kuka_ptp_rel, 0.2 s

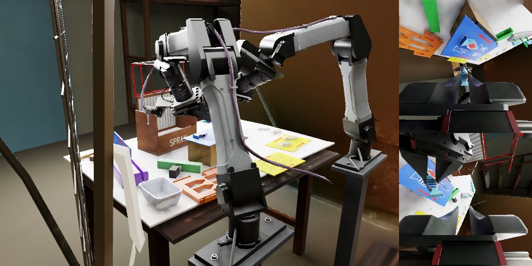R joints 66 107 94 -47 59 -15, 300 -6 225, 89 -11 -45, 38 -38 84, 28. L joints -21 116 107 -76 26 -64, 329 74 165, -8 -44 -89, 68 -68 27, 20. Camera -345 777 427, 68 -67 -31, -71 -71 -1

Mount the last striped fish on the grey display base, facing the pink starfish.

R: PTP_REL {A1 3.18, A2 1.87, A3 -0.57, A4 0.48, A5 0.91, A6 -12.21}
R: GRIP(27.5)
L: PTP_REL {A1 -0.14, A2 -0.48, A3 -0.62, A4 0.75, A5 -0.26, A6 0.06}
L: GRIP(8.8)
